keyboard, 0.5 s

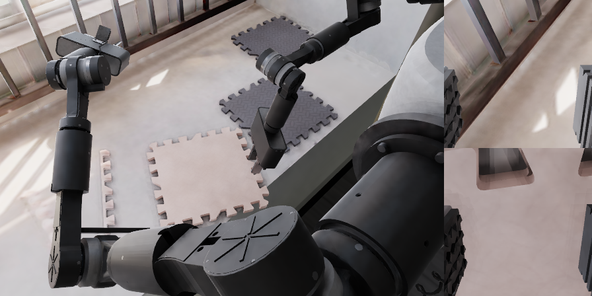R 92 768 584, -23 97 -5, 14 -2 -99, 40. L -290 528 790, 6 37 93, 94 30 -18, 39. Camera 832, 0 77 64, 100 0 0

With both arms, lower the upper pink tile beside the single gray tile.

R> d13 f7 s14 q7 x1 L> x1
